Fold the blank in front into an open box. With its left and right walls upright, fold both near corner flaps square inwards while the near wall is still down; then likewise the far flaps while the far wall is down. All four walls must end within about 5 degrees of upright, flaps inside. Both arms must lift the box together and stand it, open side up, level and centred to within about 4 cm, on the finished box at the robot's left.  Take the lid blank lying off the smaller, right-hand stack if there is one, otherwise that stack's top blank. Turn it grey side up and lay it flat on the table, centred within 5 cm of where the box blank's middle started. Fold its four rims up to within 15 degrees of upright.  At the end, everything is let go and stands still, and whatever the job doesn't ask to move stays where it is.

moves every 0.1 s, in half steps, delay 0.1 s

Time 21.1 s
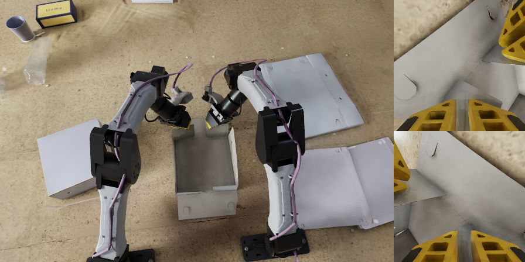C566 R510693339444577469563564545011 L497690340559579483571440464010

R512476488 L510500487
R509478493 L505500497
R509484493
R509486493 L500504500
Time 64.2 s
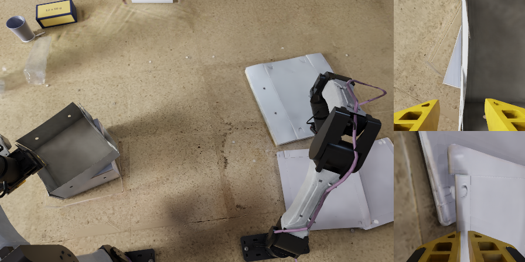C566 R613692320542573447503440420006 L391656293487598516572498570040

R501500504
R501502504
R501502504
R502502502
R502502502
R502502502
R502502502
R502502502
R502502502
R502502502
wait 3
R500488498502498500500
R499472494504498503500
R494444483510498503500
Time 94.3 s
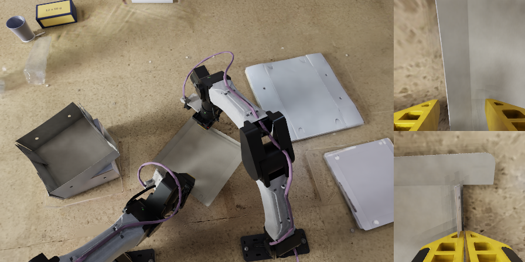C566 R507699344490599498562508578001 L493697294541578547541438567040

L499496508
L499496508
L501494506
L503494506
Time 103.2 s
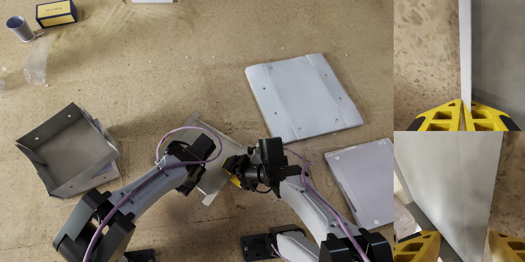C566 R523692300436573524557566451044 L493699295502600501563498577001

R501508504
R501506504
R501504504
hold
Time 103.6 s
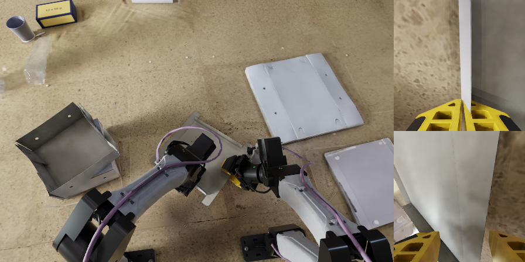C566 R523693300437574524558565451044 L493699295502600501563498577001

hold
hold
hold
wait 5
R498498500500500500460
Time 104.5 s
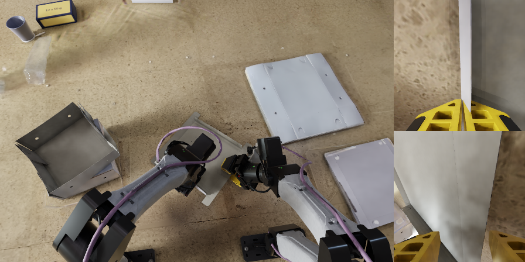C566 R523693301438575524559565451044 L493699295502600501563498577001

R498498500500500500460
R498496500500500500478
hold
hold
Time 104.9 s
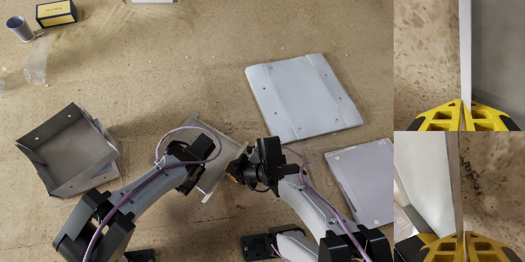C566 R523693301438574524559565452001 L493699296501600502563498578001

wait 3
L502498500500502500540
L500498500500502500540
L500498500500500500529
L500498502500500500505
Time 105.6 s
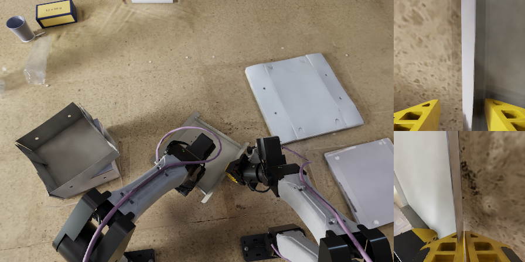C566 R523693301438575524559564451001 L493699295502600501563498578041

hold
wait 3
R498498502498500500500 L500492500
R498500502497500495500 L500486500
R517512482470504468500 L490458486493502505500
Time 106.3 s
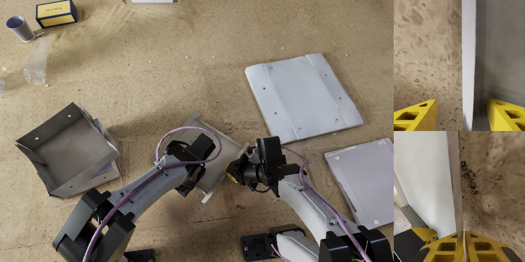C566 R523692301439575524559564450001 L493698295502600501563498578043

R537528463446510438500 L478430473488500511500
R541530463436510424500 L485416494496516501500
R544528462435510418500 L494418515505532491500
R537522465442506423500 L504442559522572471500
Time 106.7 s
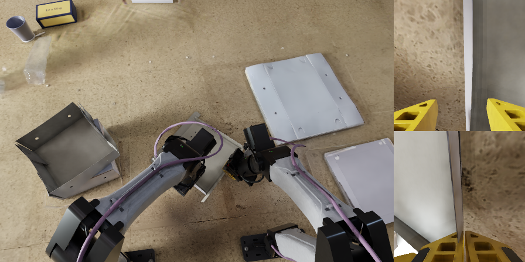C566 R523692301456590509570540441001 L493689295502600500566498575043

R531512468447504428500 L511462596538604457500
R525508497487514436500 L500478601539612451500
R520506527525520439500 L495484592539612449500
R513504506530508456500 L489488577535606450500
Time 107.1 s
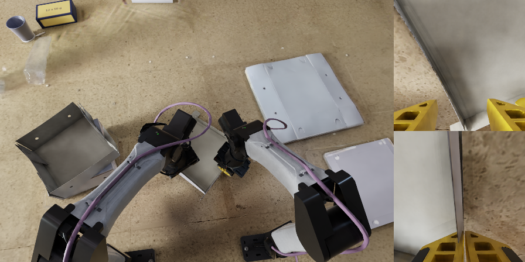C566 R521693302487599496577507437001 L491681309526596509588473538043

R504500488522498473500 L488492573533604452500
R510502485512498486500 L490496573531604452500
R518510486504500486500 L490496569531604450500
R523516491500502488500 L486506569531596452500
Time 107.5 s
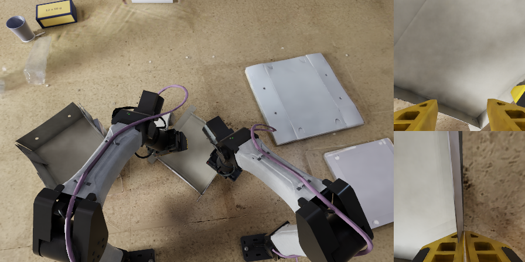C566 R518692302493600505579509439001 L487679321549587504587452492043

R523516491500502488500 L484516569529588454500
R521516491500502488500 L483524548523588451500
R521516491500502488500 L485528524517592448500
R519512493499500490500 L485538536511564463500
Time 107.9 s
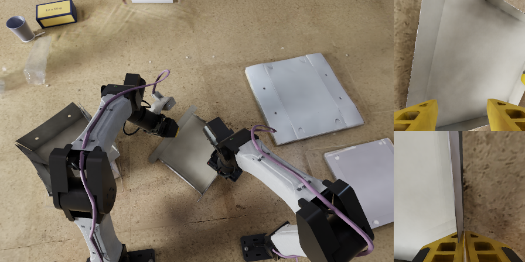C566 R519692301495600506578508438001 L483681331562578493569442457043

R513508496499500494500 L484544558509532477500
R506504497 L492530541504512486500
R504502499 L499516520499504490500
L504508499495502491500
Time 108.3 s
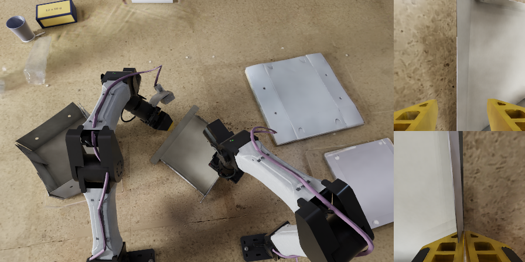C566 R521693301498600506578505438001 L480686340566574486554441440043

L506510497493500491500
L506512499493500491500
L506512501493500491500
L504512501495498493500
